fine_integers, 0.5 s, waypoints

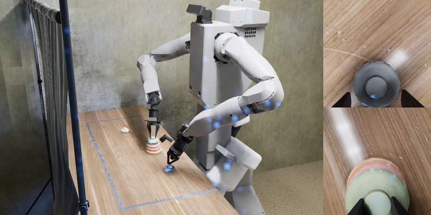R 410 34 96, 17 39 -90, 93 -38 1, 26. L 392 273 61, 33 -30 -90, -67 -75 0, 49. Camera 951 1708 915, -31 -89 -34, -94 33 0
40961,3366,9604,-23664,-15893,-5388,2592,39210,27340,6052,27185,-10382,6341,4854

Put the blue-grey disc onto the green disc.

40808,3355,8292,-23683,-15858,-5423,1550,39214,27341,6056,27178,-10371,6340,4962
